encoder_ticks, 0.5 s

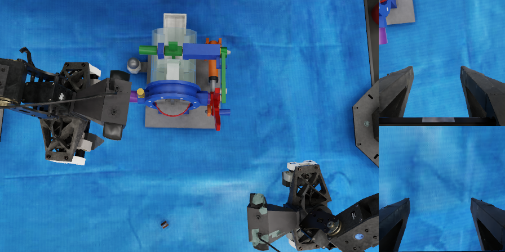R joints 41 5 34 -21 61 48, -140 -210 77, 32 12 -94, 94 8 33, 54. L joints -6 -14 30 -1 54 0, -39 132 192, -5 -33 -94, -99 10 2, 39. Camera -168 -2 809, 21 -2 -98, 1 -100 2
2519,2100,2440,1804,2736,2592,54,1982,1889,2392,2035,2665,2052,39

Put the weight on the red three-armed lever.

2532,2082,2437,1979,2696,2548,54,1982,1889,2392,2035,2665,2052,39
